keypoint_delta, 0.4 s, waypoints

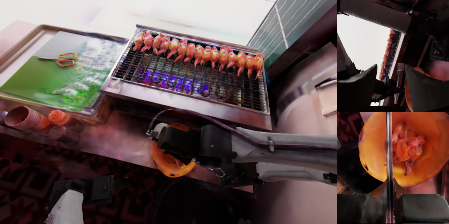R 68 517 65, -30 95 12, 48 4 88, 8. L 218 399 -125, 67 0 74, 21 96 -19, 55. Camera 702, 5 90 43, 100 -5 0

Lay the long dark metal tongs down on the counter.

R448501526488495500477495489 L492488501498496502499505501
